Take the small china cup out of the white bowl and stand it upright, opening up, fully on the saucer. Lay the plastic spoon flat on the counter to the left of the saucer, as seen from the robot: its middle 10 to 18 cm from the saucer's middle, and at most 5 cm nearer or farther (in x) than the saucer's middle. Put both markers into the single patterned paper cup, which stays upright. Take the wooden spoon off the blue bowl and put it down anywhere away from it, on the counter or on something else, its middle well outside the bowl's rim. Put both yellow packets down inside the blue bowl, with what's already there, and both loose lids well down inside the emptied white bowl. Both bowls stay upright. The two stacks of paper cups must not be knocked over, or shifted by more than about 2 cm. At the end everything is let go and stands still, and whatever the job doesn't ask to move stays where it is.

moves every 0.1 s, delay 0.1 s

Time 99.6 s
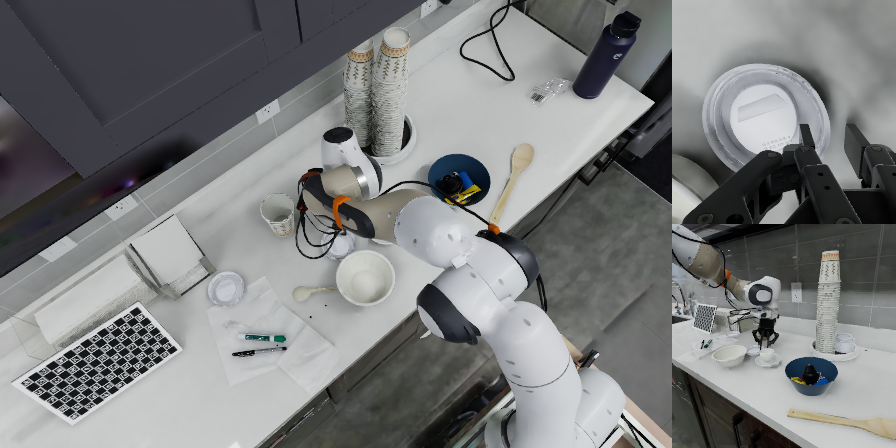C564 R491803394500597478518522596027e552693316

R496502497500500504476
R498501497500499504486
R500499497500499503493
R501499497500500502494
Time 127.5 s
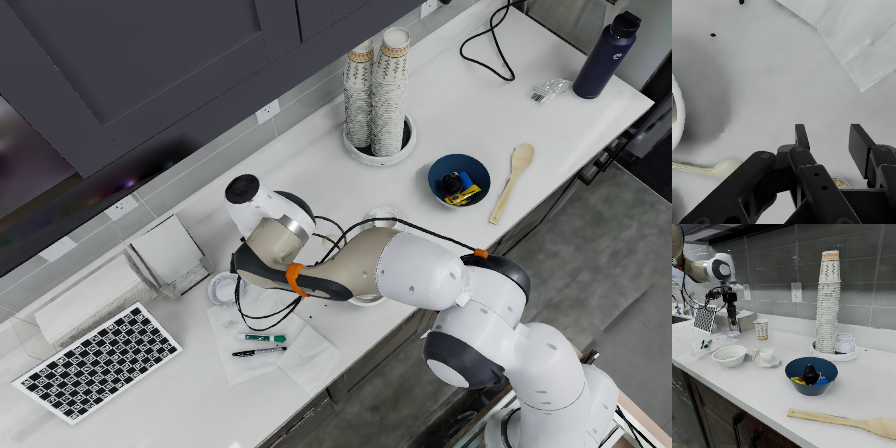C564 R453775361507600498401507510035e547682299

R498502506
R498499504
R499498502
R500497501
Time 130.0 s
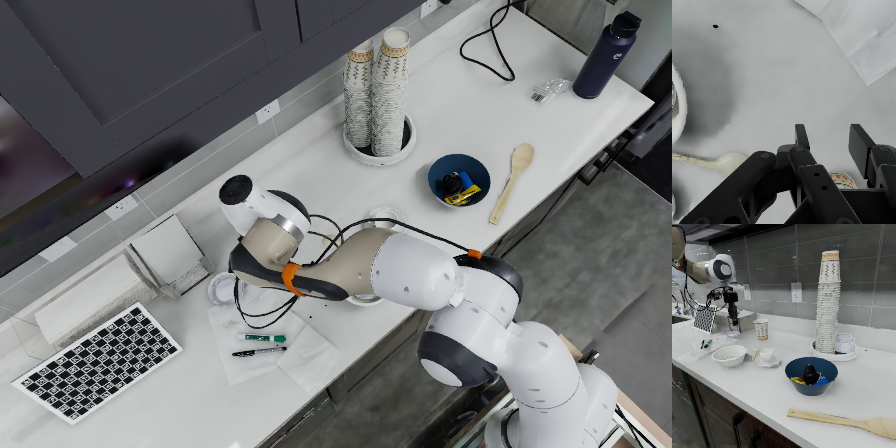C564 R453775362510600500401510510035e545684299

R481499482497477500500
R478500479497473500500
R477500478497472499500
R477501480497471498500
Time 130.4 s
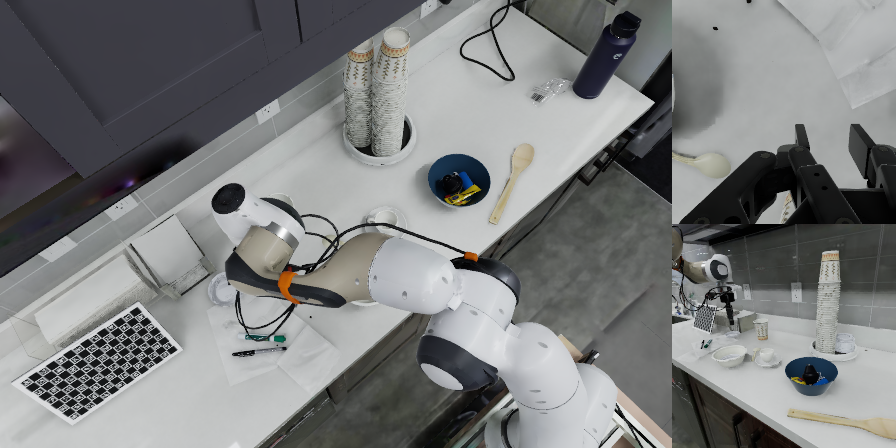C564 R448775355509600500401509487035e544684298

R477502481496471498500
R476504482496470498500
R477506482495470498500
R477507482495470498500
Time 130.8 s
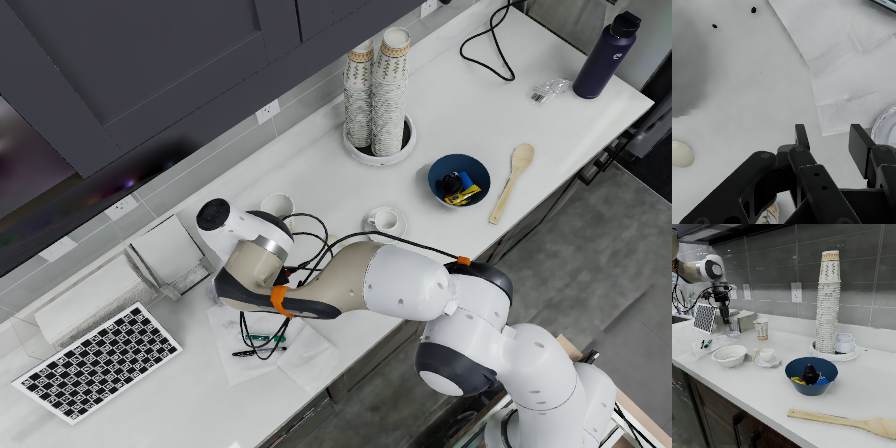C564 R443775348511599500409510460035e542685296

R477507482495471498500
R477507482495471498500
R478507481495471499500
R478507481495471499500
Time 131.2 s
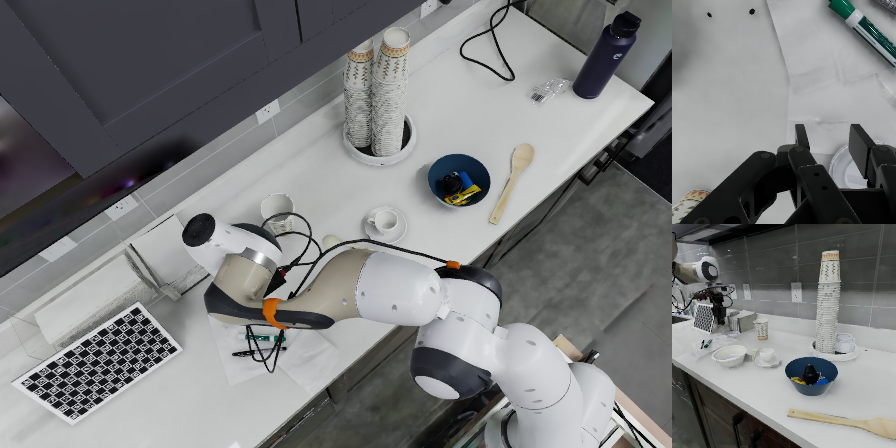C564 R439776340513599500424510436035e540687296

R479507481495471499500
R480507480495471498500
R480508480495471498500
R481508480495471498500
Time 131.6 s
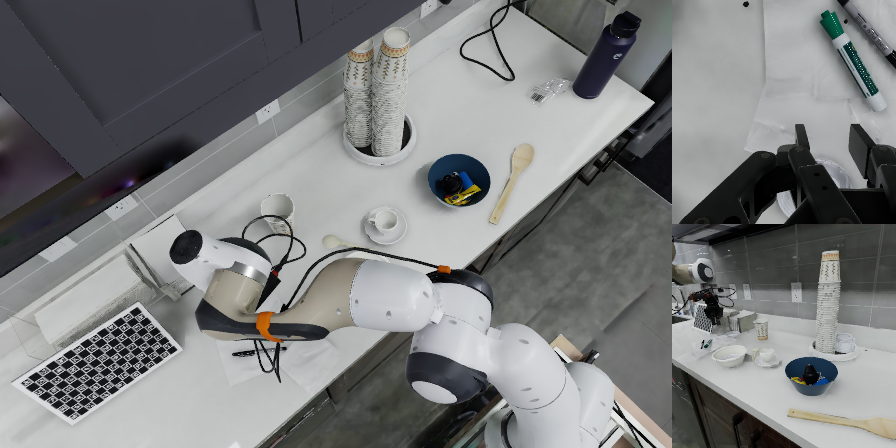C564 R435777333514599500441508419035e538689295

R481509480494471499500
R482509481494472499500
R485507489495479499500
R486506491496482499500
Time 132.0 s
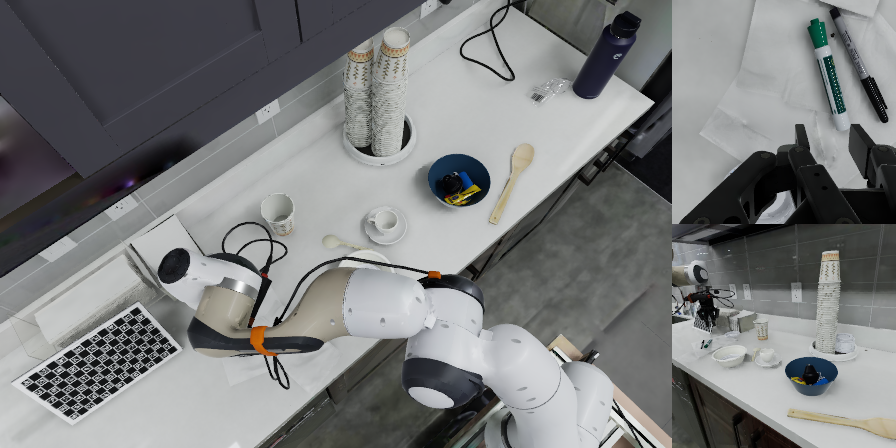C564 R432779325515599500465506406035e535691293

R486505493496483499500
R487505493496484499500
R487505493496486499500
R489504497497490499500
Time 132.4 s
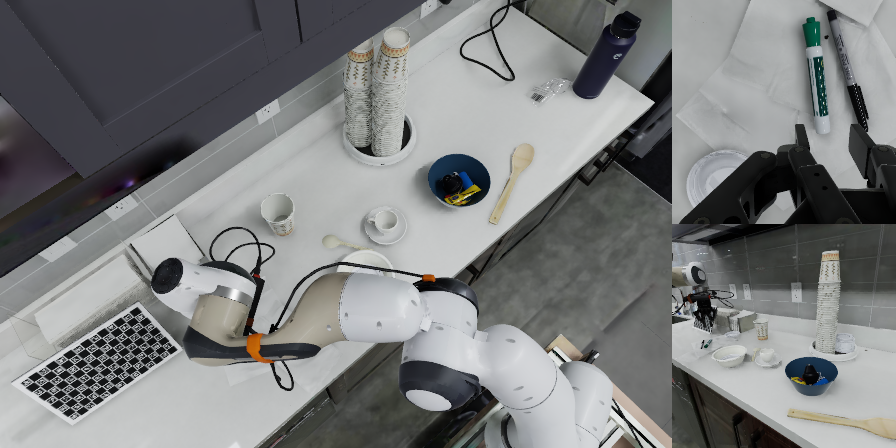C564 R430780322516599500480504402035e534692292

R490504498497491500500
R490504498497491500500
R490505497497490500500
R489505496497489499500
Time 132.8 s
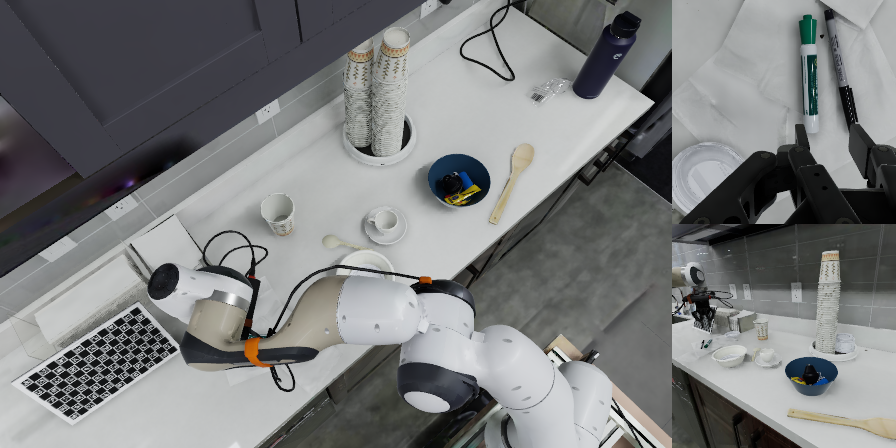C564 R429781319517599500488502401035e533693292

R490504498497491499500
R491504501497494500500
R491503503498496500500
R492503505498497500500
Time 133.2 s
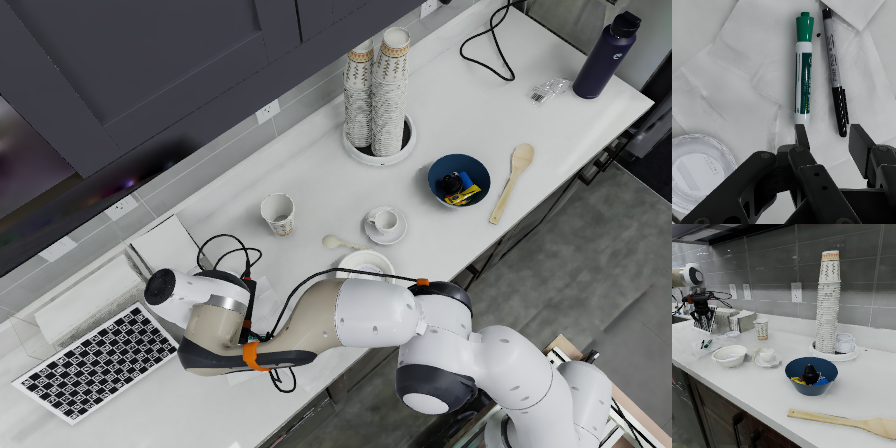C564 R428781317517598500494501400035e532694292

R492502505498498500500
R493503505
R492502505
R492499505
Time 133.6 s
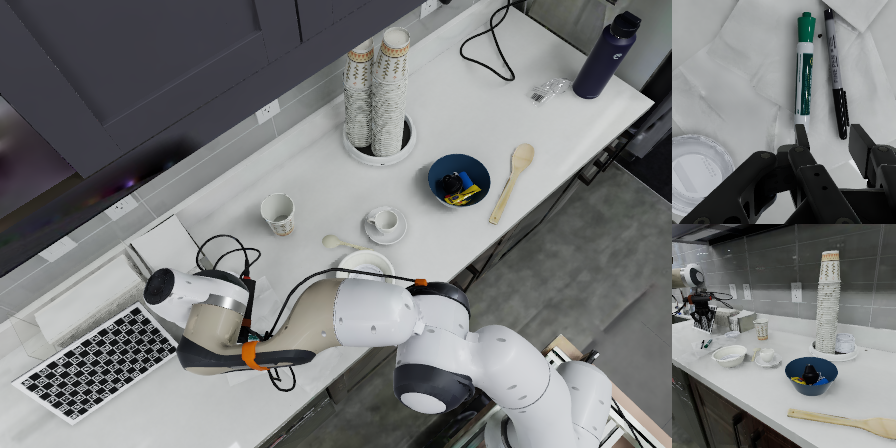C564 R428783318519598500496500400035e531696292

R493496504
R496494503
R499494501
R501496500
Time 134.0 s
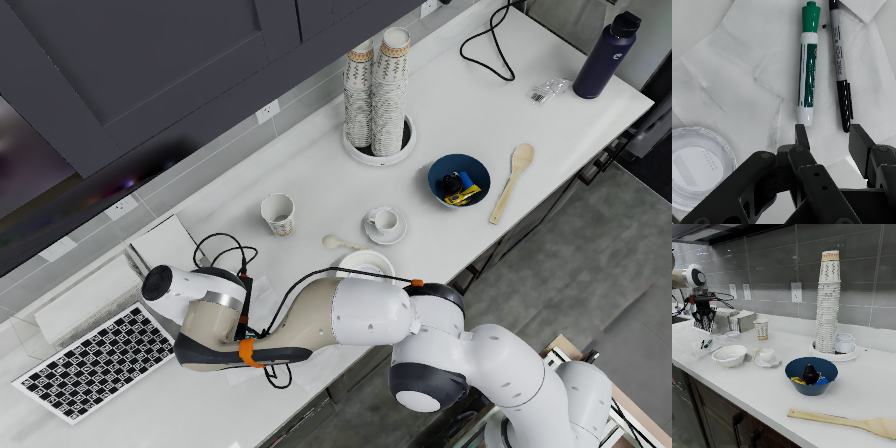C564 R426782319517598499496500400035e530698292

R502499500
R502500499
R502500499
R502500499
R502500499
R502500499
R502500499
R502500499
R502500499
R502500500
hold
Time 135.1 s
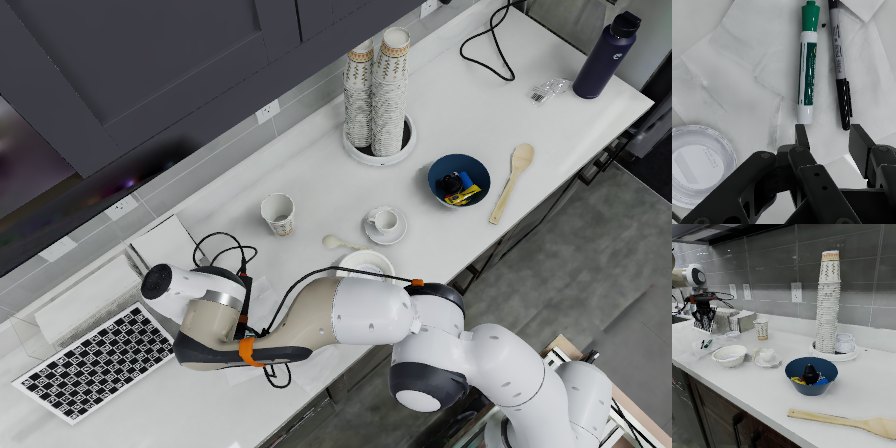C564 R426782319517598499496499400035e530698293

hold
hold
hold
hold
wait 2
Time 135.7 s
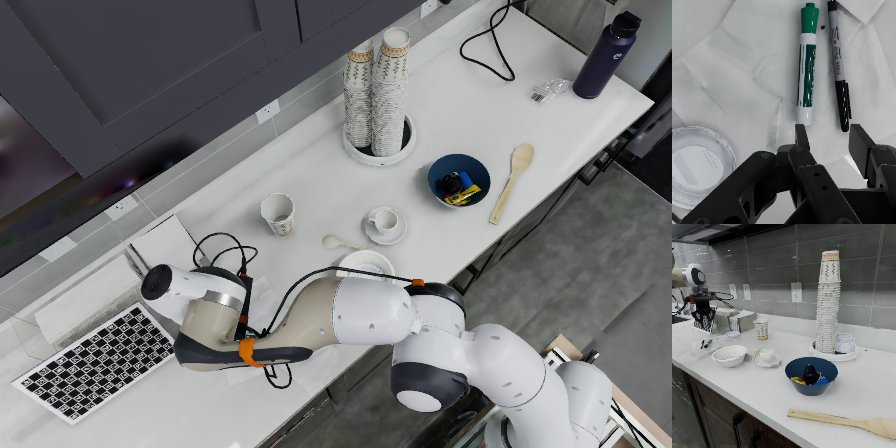C564 R427782318518598499496499400035e530697292

hold
hold
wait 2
R502515501
R504530502500501501500
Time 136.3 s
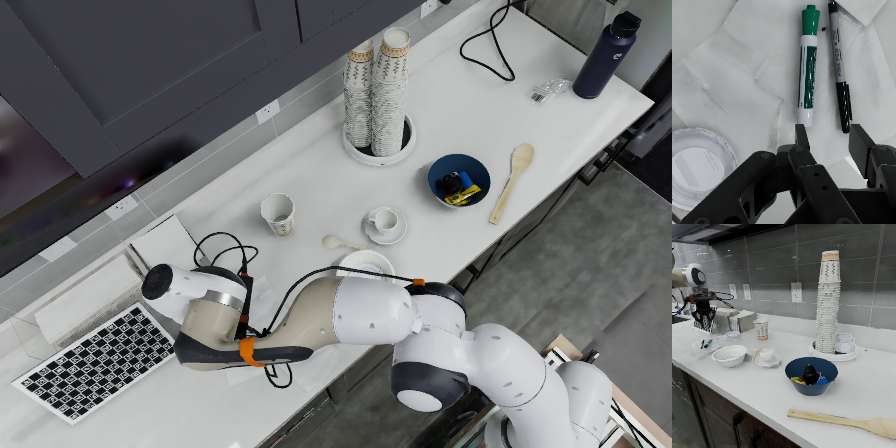C564 R427782319518598499496499400035e531697293

R505529502
R507535503500502500500
R507538503501503500500
R505538502501503500500
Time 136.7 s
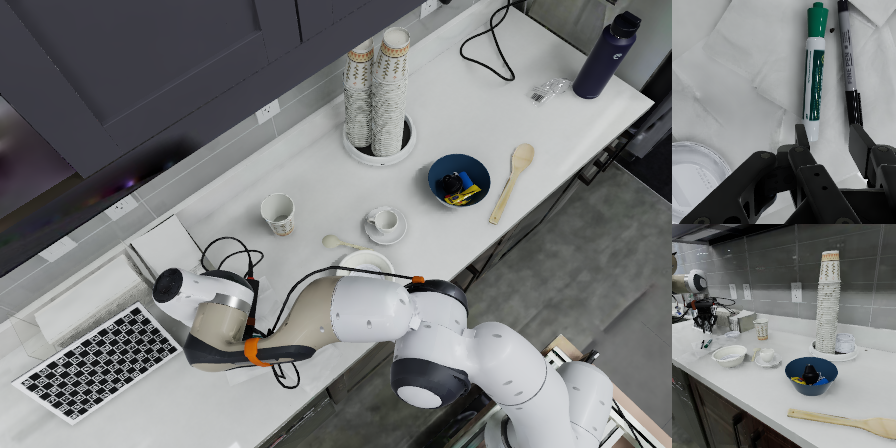C564 R429791319518598498496499400035e531697294

R504537500
R501529500
R498522500
R496513501501502501491
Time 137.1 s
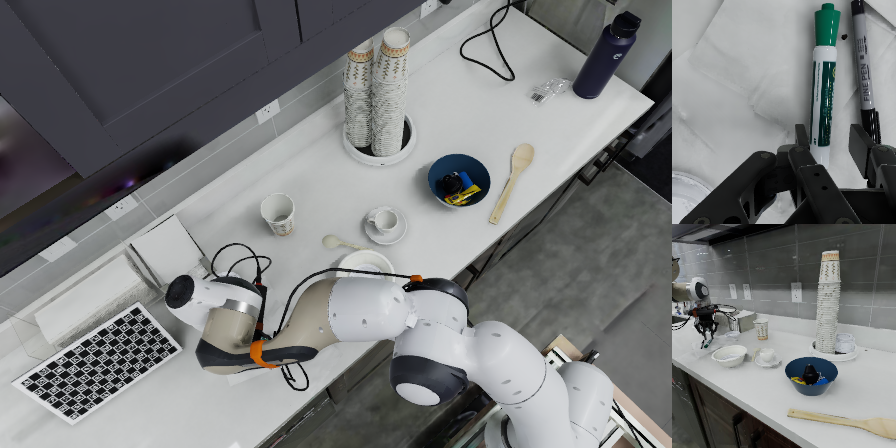C564 R432800319518598498495499400035e531698295

R495508501501502501491
R494505501500502501494
R494505501
R494505501
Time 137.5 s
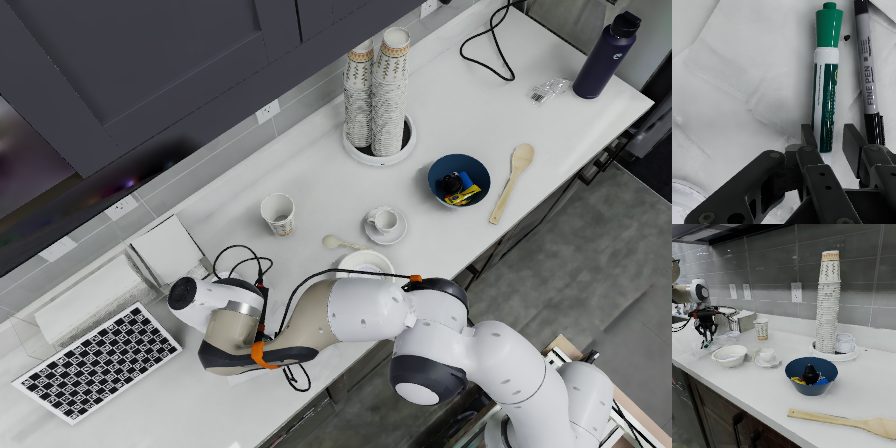C564 R432801319518598498495499400026e531698295

R495505501
R495504501
R496502501
R496500501
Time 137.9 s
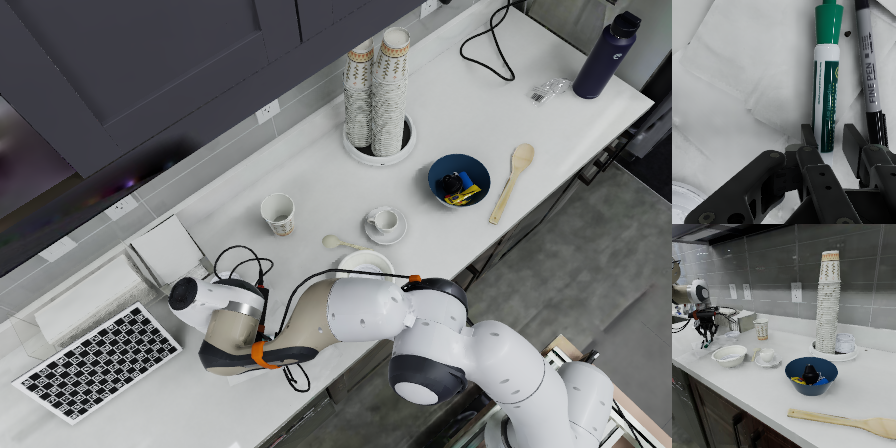C564 R431803319518598498494499400026e531699295

R497499501
R498499500
hold
R500500499500499500475
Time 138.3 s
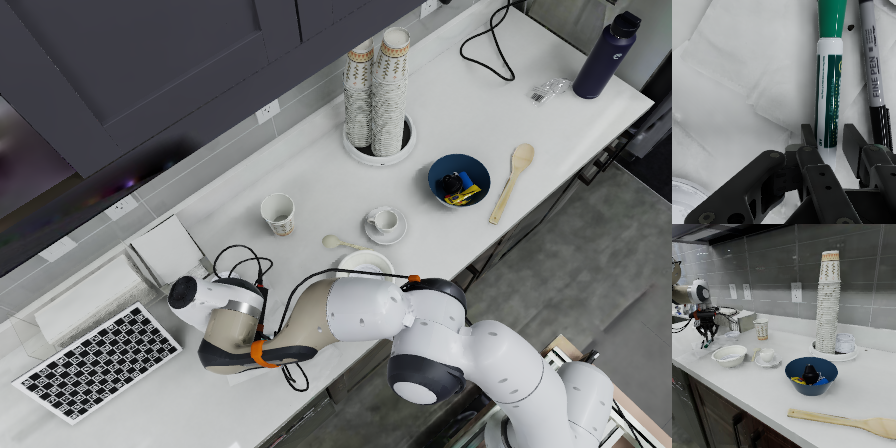C564 R430803320517599498493499400026e531700295

R500500498500499500475
R500500498500499500478
R501499499500499500484
R501500499500499500484
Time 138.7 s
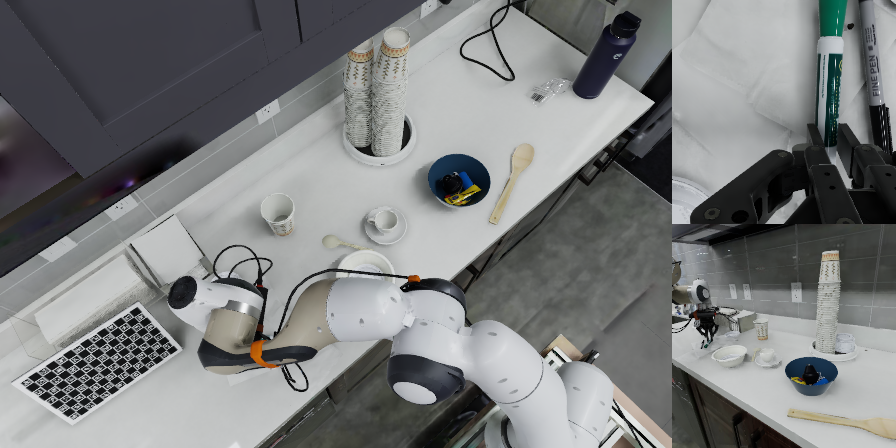C564 R430803320517599498493499400017e531699295

R501500500500500500484
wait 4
R501485500
R501470500500499501490
R502454508497497508490
R505442515494494514490
R509437526491492519490
R515439534489491522490
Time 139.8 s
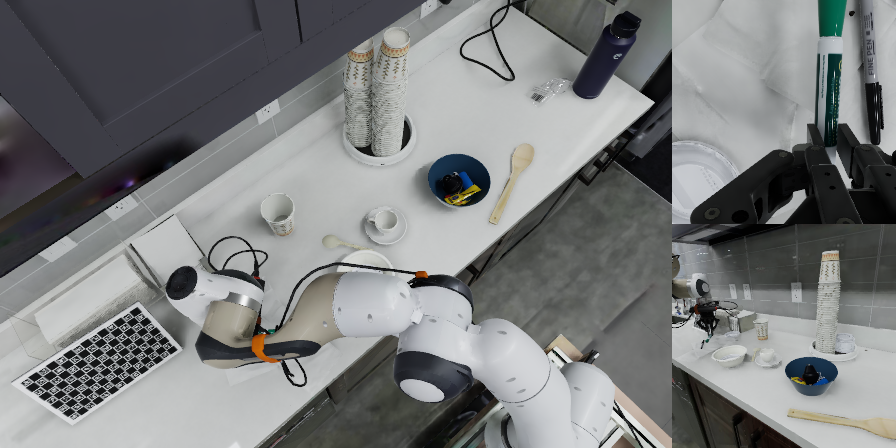C564 R426790324505600496497497400017e536693297

R519444538489490524490
R519450538490490524490
R518454537491490525490
R516456536492490525490
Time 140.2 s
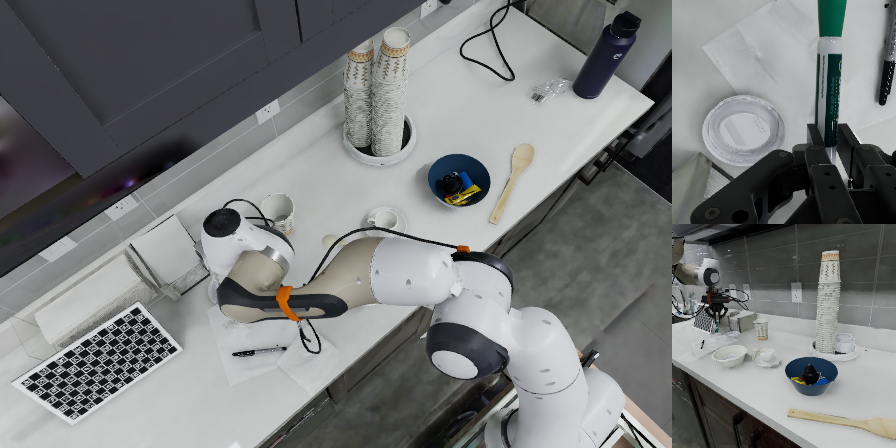C564 R428775338484598487506488401017e548685303

R514457537493490526490
R512457539494490527490
R511458542495490527490
R509458544495491527490
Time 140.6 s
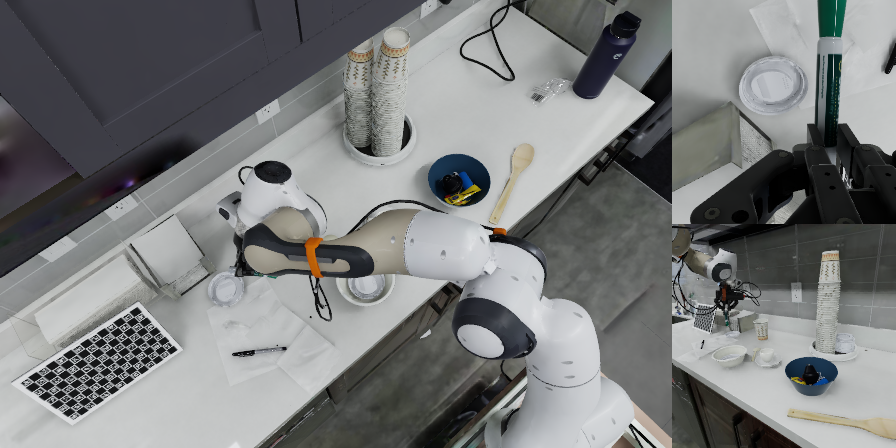C564 R431762352461589477519484403017e559681309

R507460545496492528490
R504460547496492529490
R499465546497493528490
R497469545497494527490
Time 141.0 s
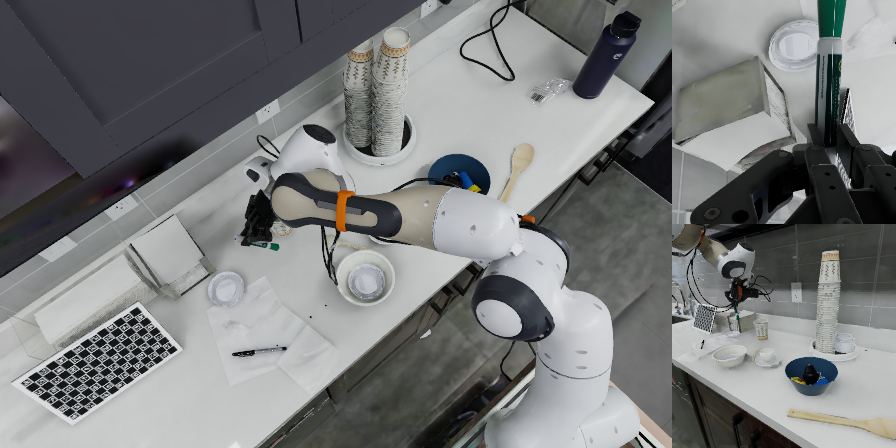C564 R435751367442576471530487406017e567681315

R495474539496494524490
R495478537496494523490
R495481535497494521490
R495483532497495520490
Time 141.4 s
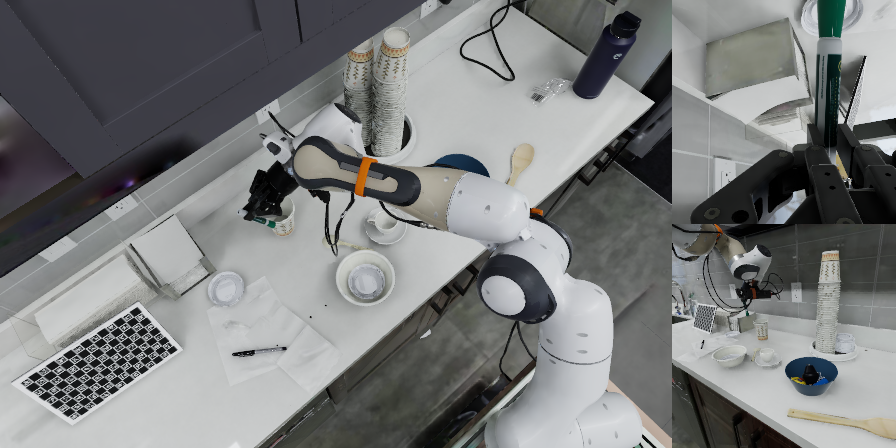C564 R436745380429563468536492407017e571687323

R496484528497495518490
R496486518497496514490
R496489514498497512490
R496492511498497511490
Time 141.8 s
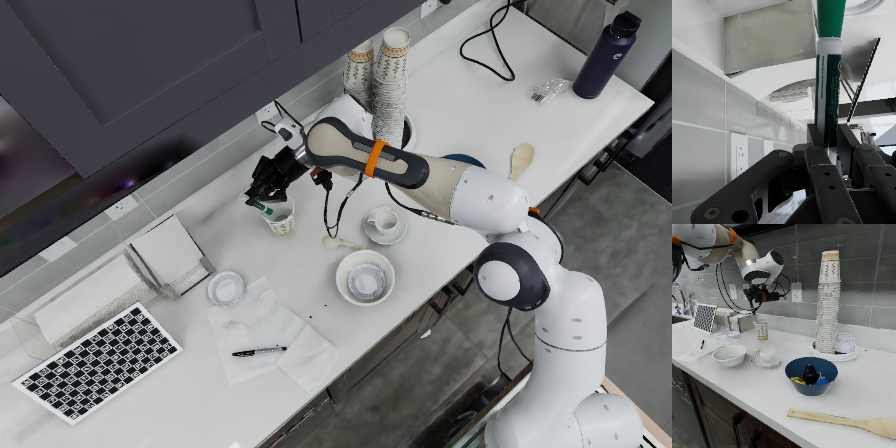C564 R436744388423553465539495408017e572694328

R497493510498497511490
R498494509498497510490
R499494509498497510490
R499494509499497510490
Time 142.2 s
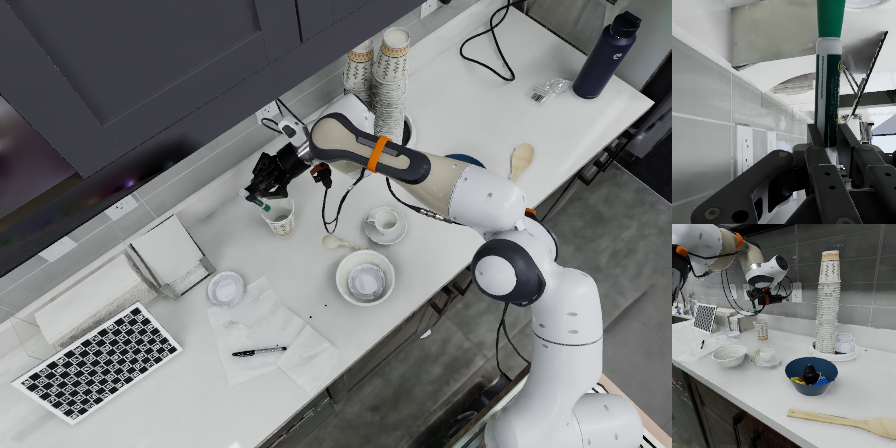C564 R435745391420549464540497408017e572698331

R499493509499498510490
R499493508499498509490
R500492505499498507490
R500491502499498506490
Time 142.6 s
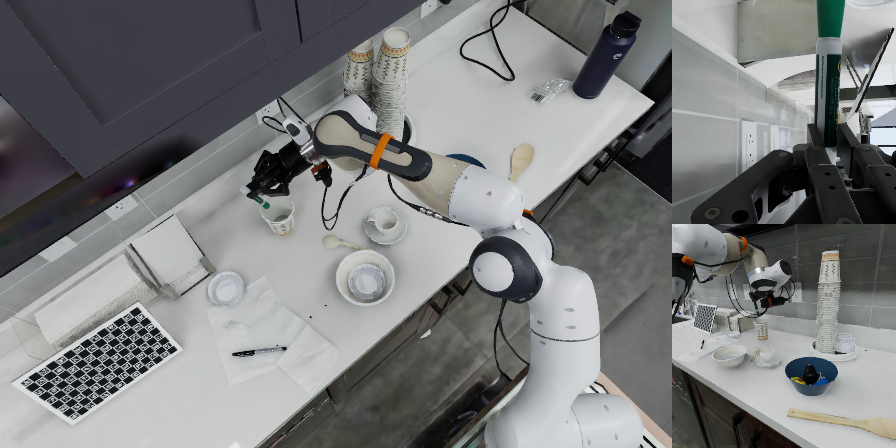C564 R435746394418545463540499409017e572701332

R499489500499498506490
R499489499499498505490
R500489499499498505490
R500490499499498505490
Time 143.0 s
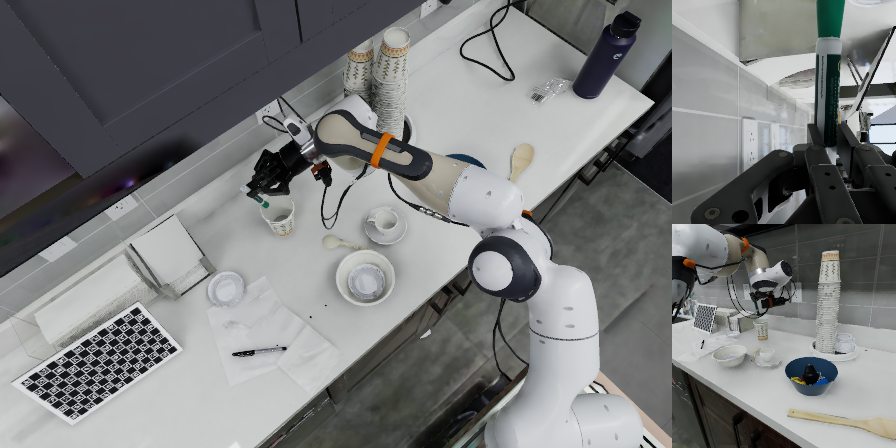C564 R435746394418543463541499409017e572702333

R500493500499499504490
R500496500
hold
hold
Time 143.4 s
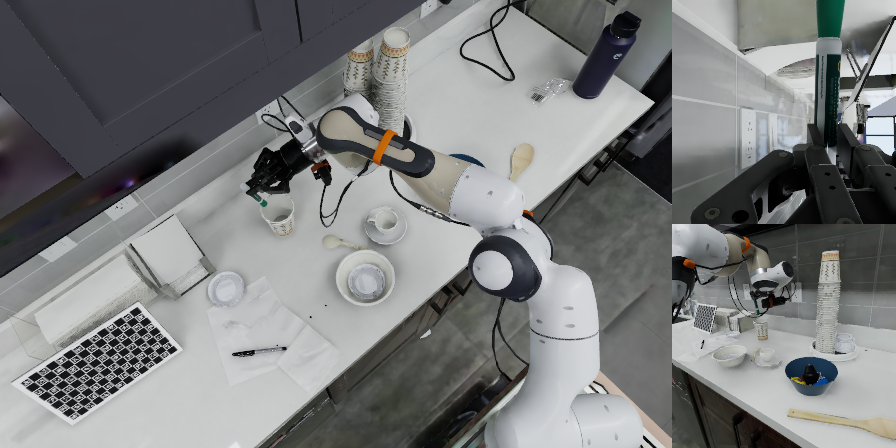C564 R435744394417540462542500409017e572703333

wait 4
R504515502
R507529503
R510543504
R512552505
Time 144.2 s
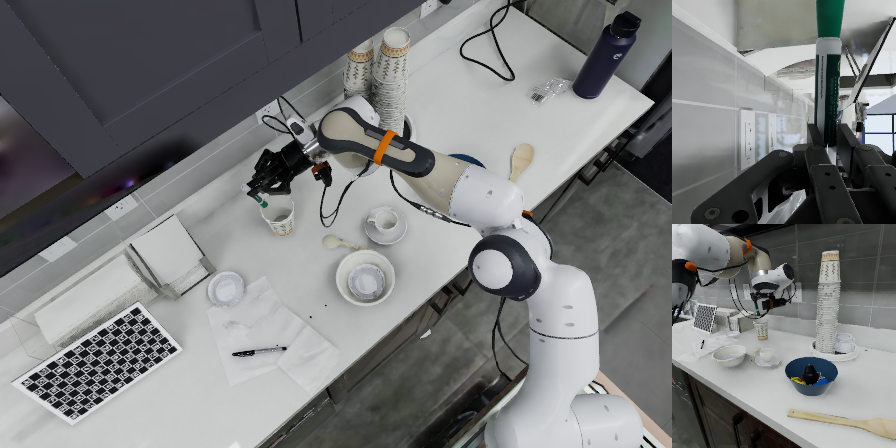C564 R436748395417539461542500409017e573705334

R510546504
R509543504
R508541505
R508538504502501498490
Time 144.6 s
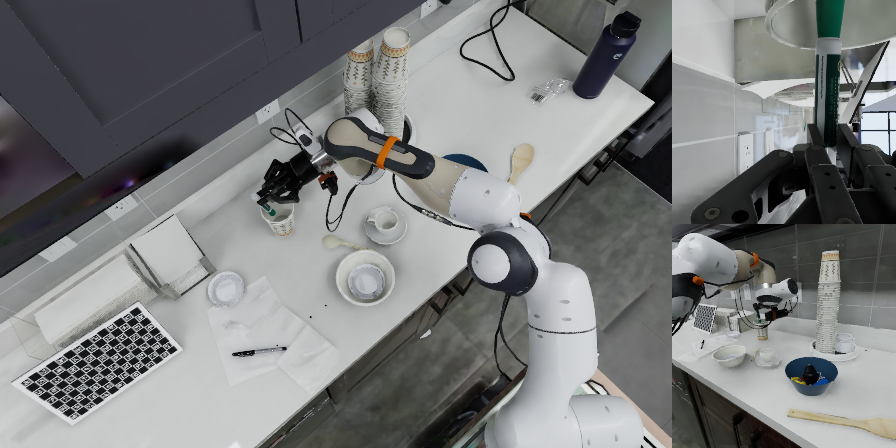C564 R439761396417538459543499410017e574710337

R507535504502502498490
R505528503502502498490
R504522503502502498490
R503514502503502497490
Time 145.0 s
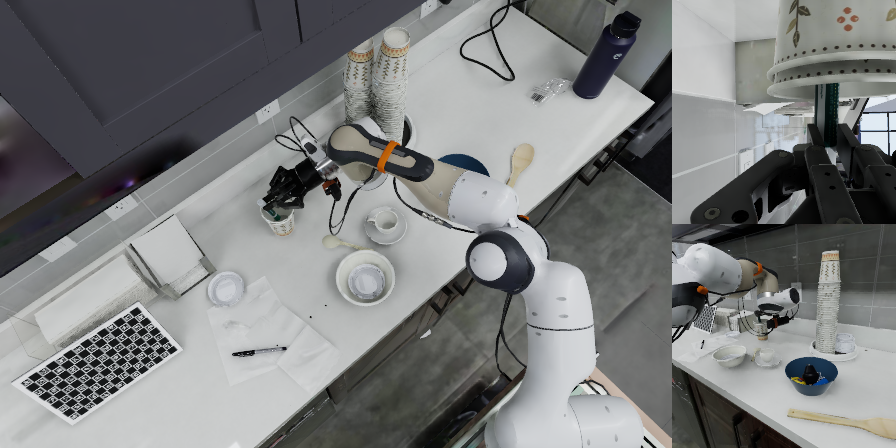C564 R441768397417537459543499410017e574713338

R502509502503502497490
R502507501503502497520
R502506501502502497520
R502506501502501497520
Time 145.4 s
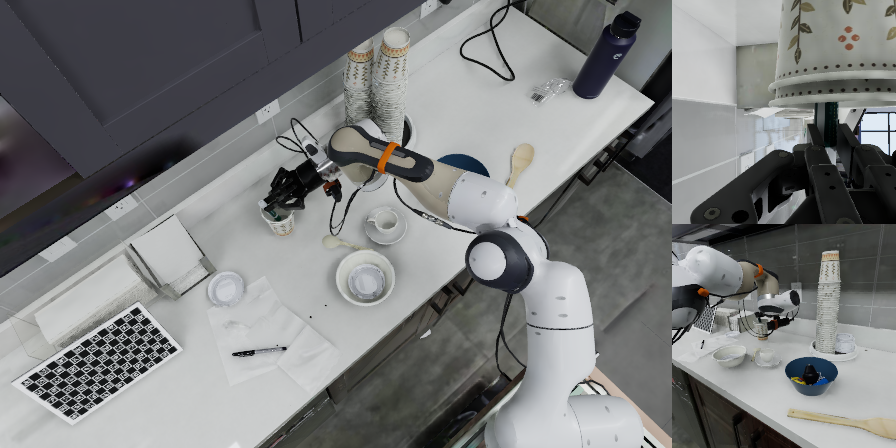C564 R441770397417537460543499410026e574714338

R502506501502501497511
R502506500502501497500
R501505499502501497500
R501503498502500497500
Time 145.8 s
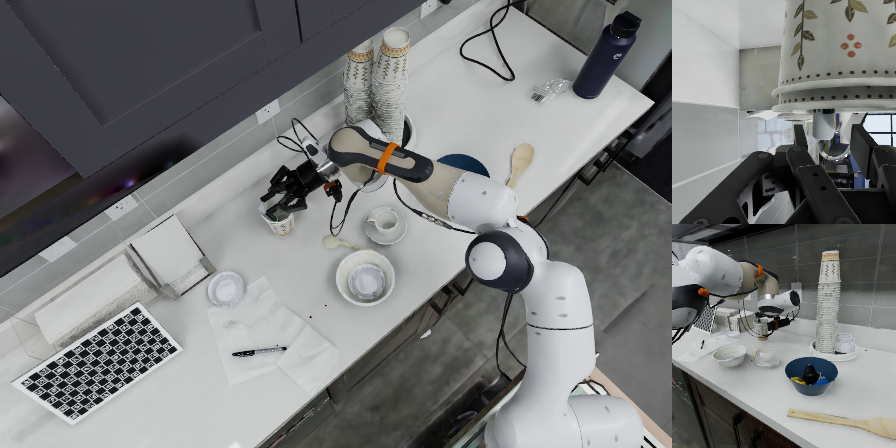C564 R441771397416538461542499409037e574713338

R501501498
hold
hold
hold
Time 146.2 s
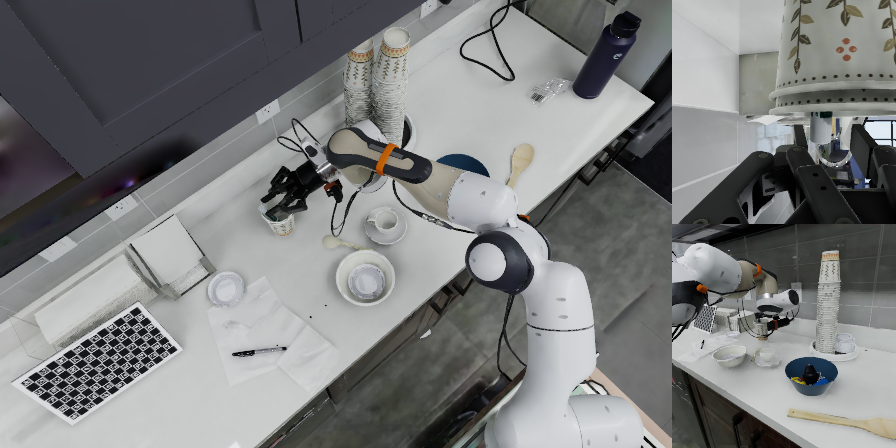C564 R441771397417540461542500409037e574712338

hold
R508490504
R516478508
R520471506500501498492
R522467500499500496492
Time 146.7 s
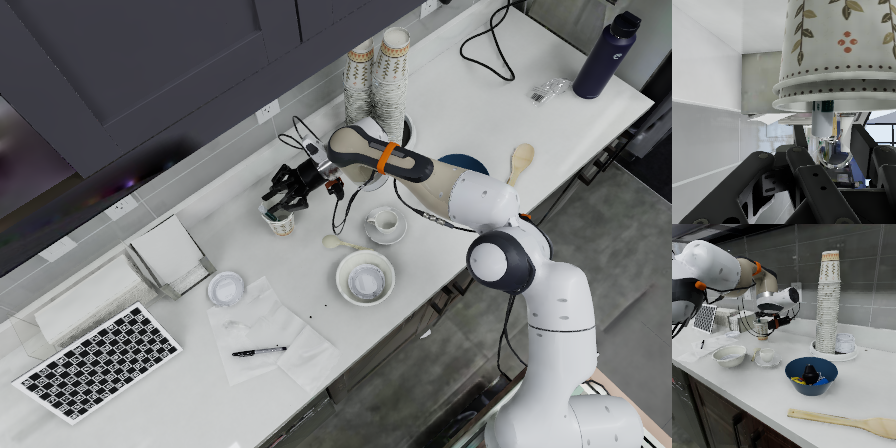C564 R443768400417542463541502409035e575709337

R516471480499500491494
R508477462499500487500
R503485459499500487500
R499493455501502485500
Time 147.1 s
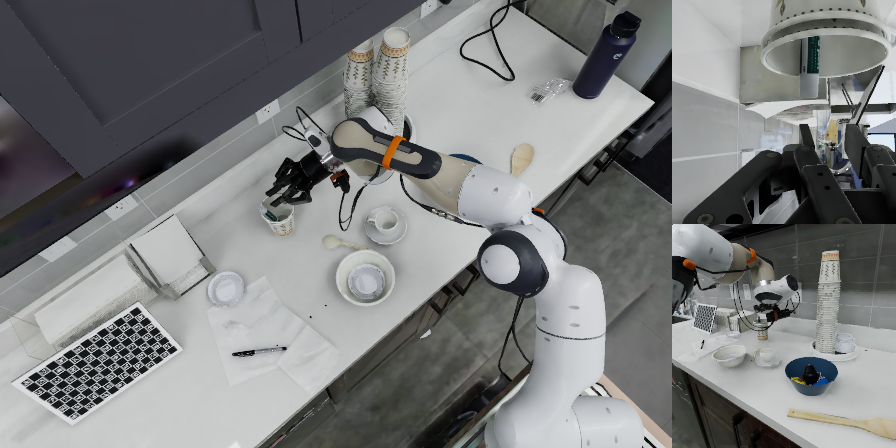C564 R446761396420547464541500409029e577701334

R498499454502503483500
R496502451502504482500
R498503462502503485500
R497504462503503485500
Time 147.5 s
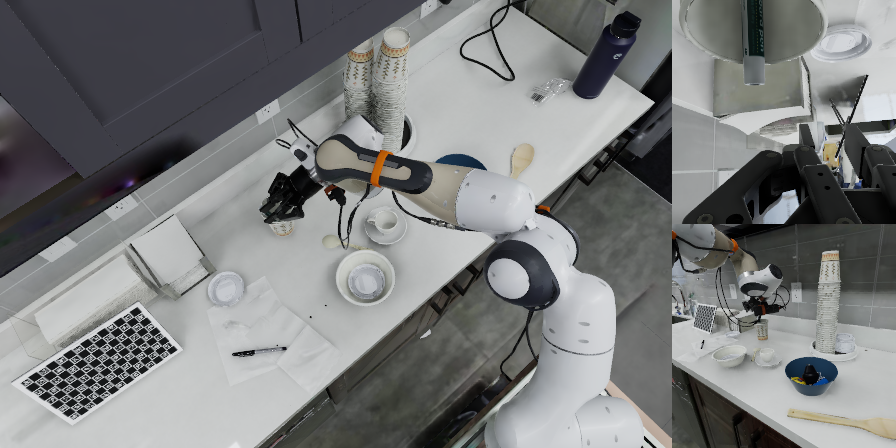C564 R443760381427560466539496408029e576689326

R496506461503503484500
R494507456503503483500
R494505464503503486500
R492505462503503486500
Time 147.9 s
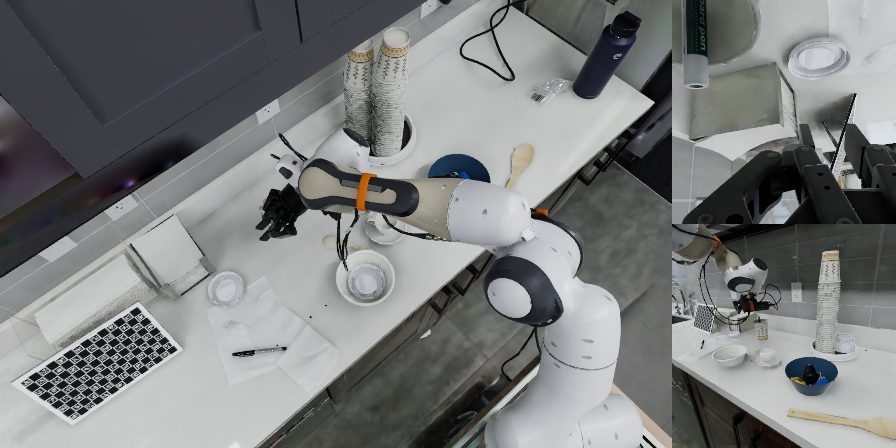C564 R442761372434569469536494407029e573682319

R492507461503503485500
R491510456504504484500
R491508464503503487500
R491509462503503487500
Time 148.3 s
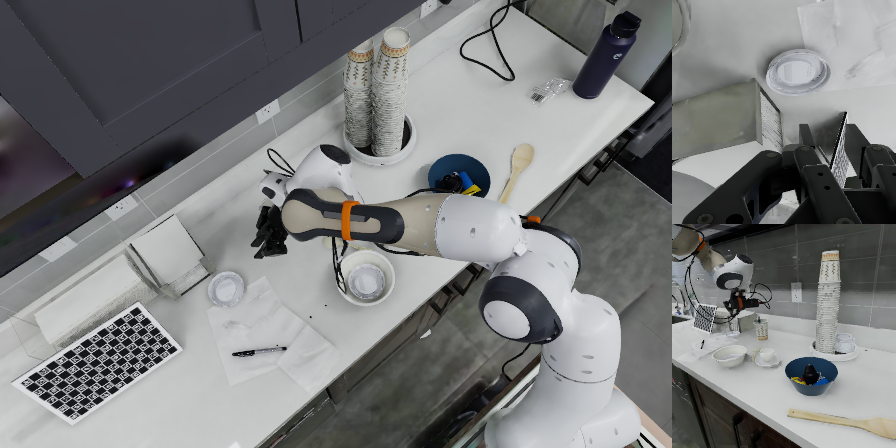C564 R439763361444578474533492406029e569678312

R491510461504503486500
R489513457504504484500
R490510464503503488500
R488511462504504488500
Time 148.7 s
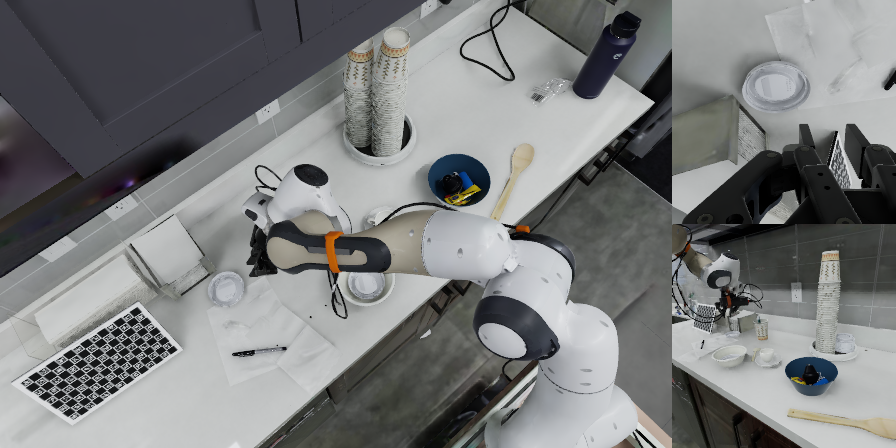C564 R437766351454586478529492405029e565675306

R489513461504504487500
R488517456505504485500
R490514463503503488500
R490515461503503487500
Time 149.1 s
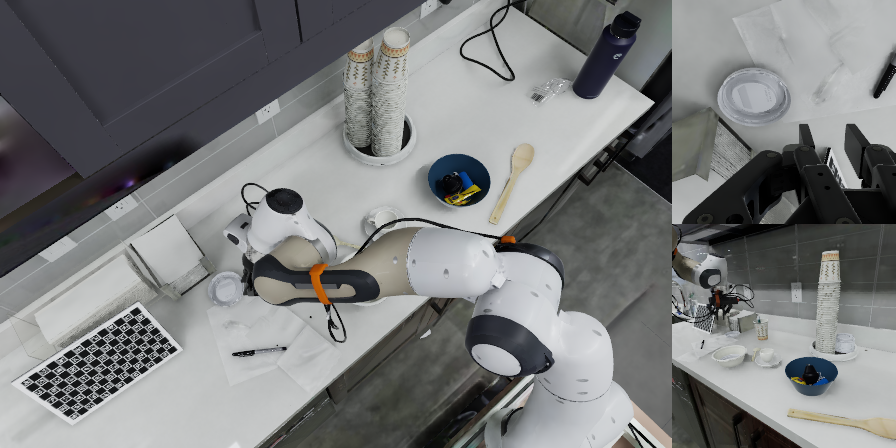C564 R434770340464592484525493403029e560674301

R491516461503504486500
R491518456504504484500
R490514463503503487500
R488515462503503486500
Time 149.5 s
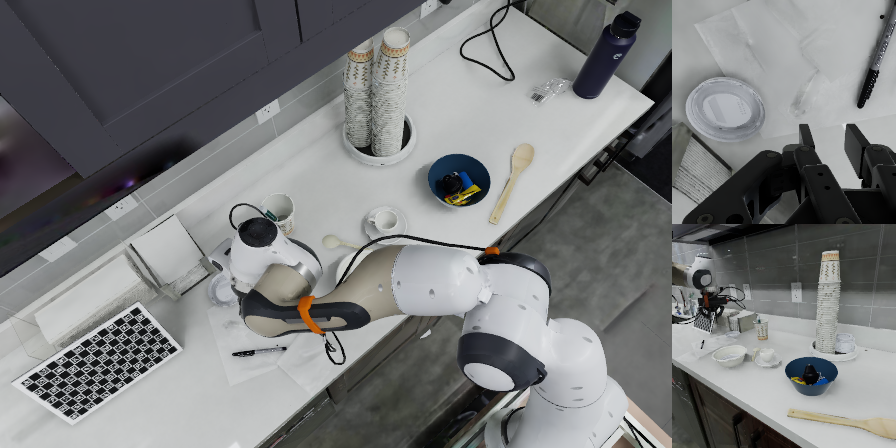C564 R432774330474596490521495402029e555674297

R487516465503503486500
R486518466503504486500
R484520467503503487500
R486518477502502490500
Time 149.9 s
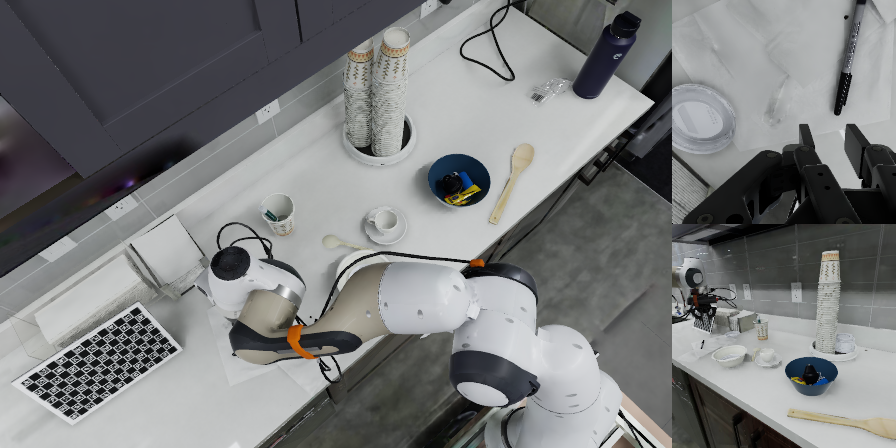C564 R431776320485599495517498402029e551675292

R486518481501502491500
R488516485501502492500
R489515485501502492500
R489515484501502493500
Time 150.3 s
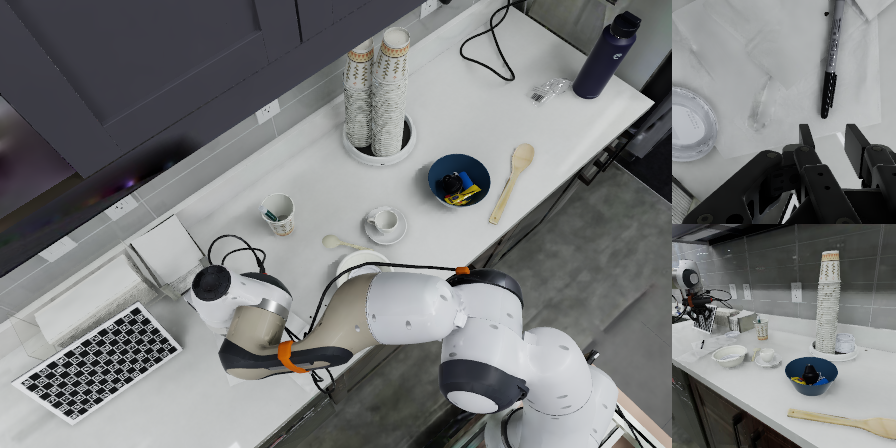C564 R429778315491600498515499401029e547677291

R489514484501502494500
R490514485501501494500
R490514486501501494500
R491514486501501493500
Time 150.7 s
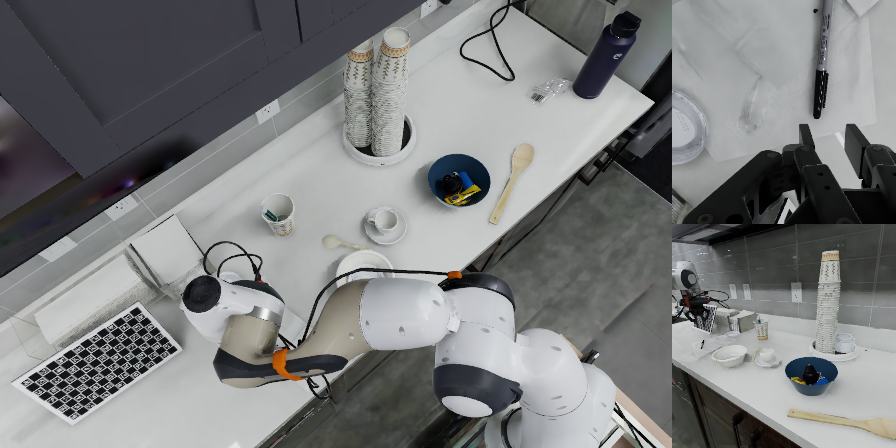C564 R428780311495600499514500401029e544679289

R491513488500501494500
R491512490500501495500
R492511493500501496500
R493510494500501496500
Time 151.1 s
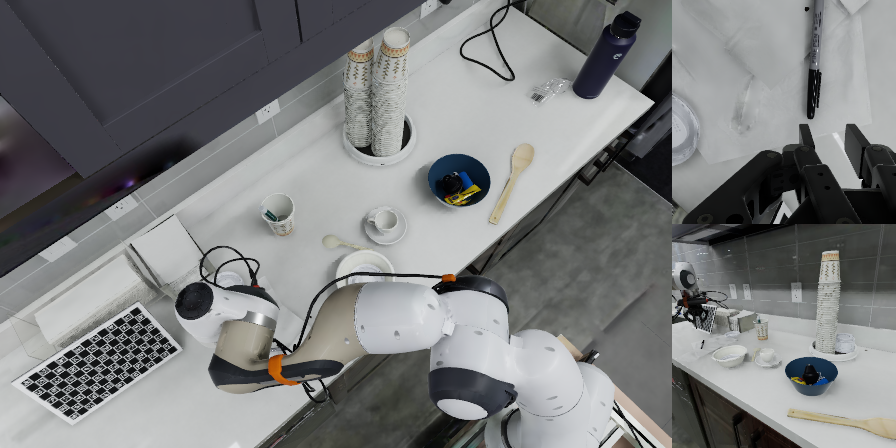C564 R427780310497600500513500401029e543680289

R494510494500501496500
R494510494500500496500
R493509494
R493506496
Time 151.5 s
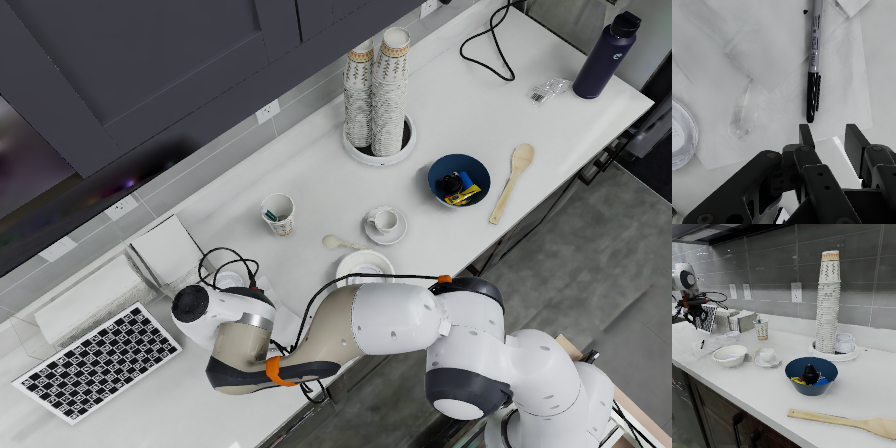C564 R427782309500600500513500401029e541682289

R495502498
R497498499
R500496500
R501496500
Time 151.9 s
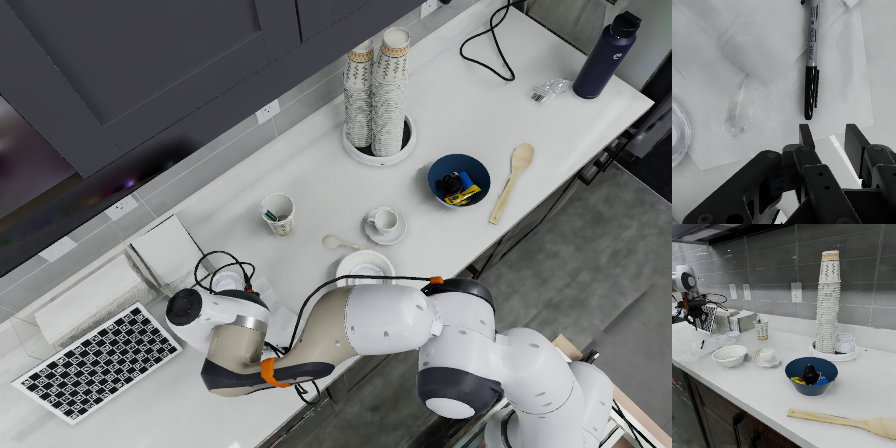C564 R425783308500600500513500401029e539684290

R503498500
R503499500
R504500500
R504500500
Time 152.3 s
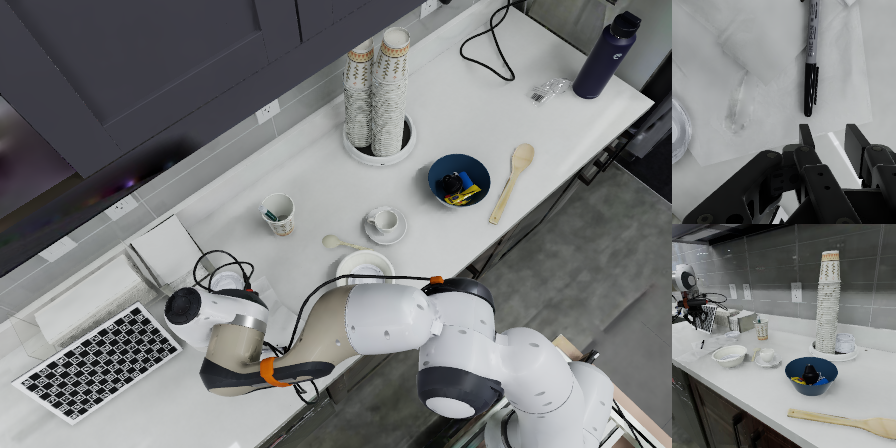C564 R425783308500600500513500401029e539684290

R503500500
R503500499
R503500499
R503500499
R503500500
R502499500
